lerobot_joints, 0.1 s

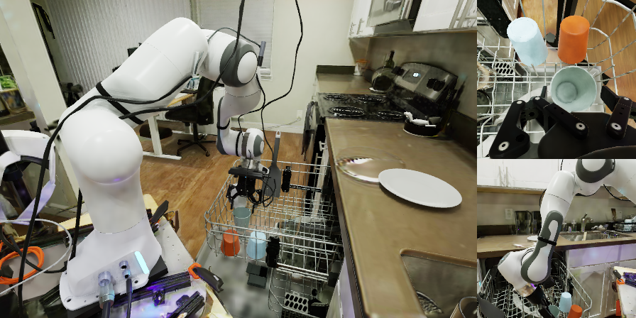R joints 4 52 14 -108 -27 124 0, 430 108 -225, -44 -32 -84, -62 79 2, 88. Camera -24 -490 410, 52 72 -46, 81 -59 0
{"j1.pos": 4.1, "j2.pos": 51.8, "j3.pos": 13.5, "j4.pos": -108.1, "j5.pos": -26.9, "j6.pos": 124.2, "j7.pos": -0.2, "grip.pos": 100}

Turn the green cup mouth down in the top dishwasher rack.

{"j1.pos": 5.1, "j2.pos": 54.6, "j3.pos": 11.9, "j4.pos": -107.7, "j5.pos": -28.5, "j6.pos": 127.1, "j7.pos": 0.8, "grip.pos": 100}
